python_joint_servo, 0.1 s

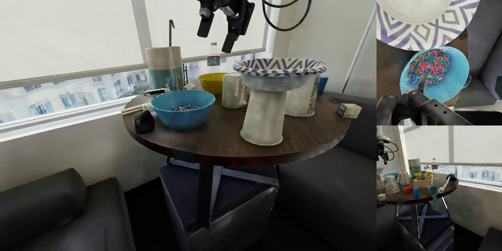R joints 42 -21 -17 -129 12 124 10, 450 251 190, 10 38 -92, -21 91 35, 88. Camera 193 490 196, 75 -47 -47, -56 -82 -7
arm.servo_j([0.729, -0.373, -0.297, -2.244, 0.210, 2.158, 0.166])
arm.gripper.move(0.088)

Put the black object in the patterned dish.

arm.servo_j([0.764, -0.127, -0.287, -1.995, 0.146, 2.039, 0.089])
